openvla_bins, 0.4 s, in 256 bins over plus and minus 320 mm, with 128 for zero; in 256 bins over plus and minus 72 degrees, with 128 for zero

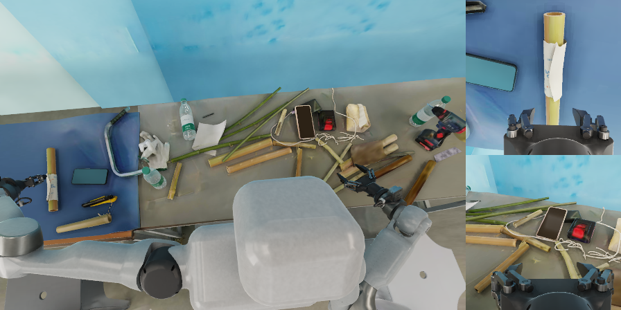R 474 60 1097, -38 -50 78, 89 -42 16, 89. L -830 99 1122, -13 -15 98, -96 25 -8, 64. Camera 1198, -1 -34 -94

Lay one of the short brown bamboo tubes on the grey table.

134 132 131 123 136 122 255 128 128 128 128 128 128 183
